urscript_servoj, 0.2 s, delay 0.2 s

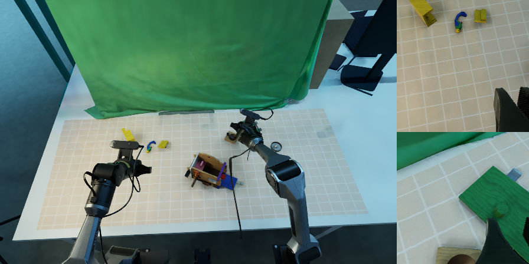R joints 21 129 -95 -47 36 79, 551 -192 64, 64 -22 -74, -41 -91 -8, 29. L joints -11 61 -62 -1 60 1, 277 258 252, 54 -8 -84, -14 -99 0, 16. Camera -112 33 1027, 56 0 -83, -2 -100 -2
servoj([0.3608, 2.2467, -1.6629, -0.8140, 0.6199, 1.3835]) # right
rq_move(180) # right
servoj([-0.1952, 1.0713, -1.0801, -0.0095, 1.0541, 0.0137]) # left
rq_move(215) # left

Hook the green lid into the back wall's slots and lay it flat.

servoj([0.3638, 2.2525, -1.6689, -0.7954, 0.6440, 1.3659]) # right
rq_move(179) # right
